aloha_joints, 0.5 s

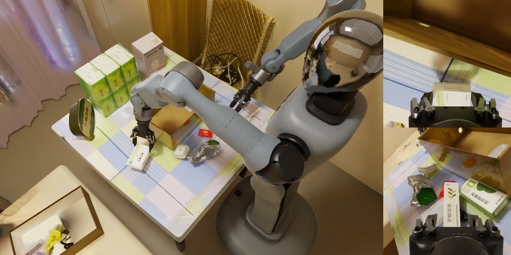R joints -125 -28 53 117 98 -5 -19, 338 -102 87, 12 74 -66, 69 -55 -48, 58. L joints 127 82 -39 -71 -81 36 45, 528 310 55, -12 32 -94, -93 -36 -1, 70. Camera -27 612 1170, 35 -41 -84, -76 -66 0
[2.212, 1.431, -0.688, -1.237, -1.421, 0.629, 0.783, 0.68, -2.184, -0.495, 0.921, 2.038, 1.702, -0.086, -0.329, 0.56]

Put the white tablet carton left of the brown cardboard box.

[2.302, 1.429, -0.701, -1.189, -1.441, 0.635, 0.732, 0.65, -2.346, -0.639, 1.007, 2.001, 1.756, 0.005, -0.238, 0.57]
